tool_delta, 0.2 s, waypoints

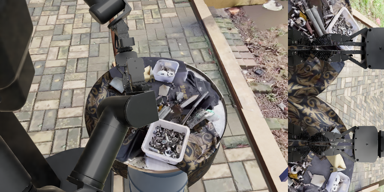R -38 704 593, -17 70 69, 97 0 24, 8. L -44 716 617, 17 71 -69, -97 0 -24, 4. Camera 824, 0 77 64, 100 0 0

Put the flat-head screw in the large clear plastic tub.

R500500500499500501492 L500500500500500500518
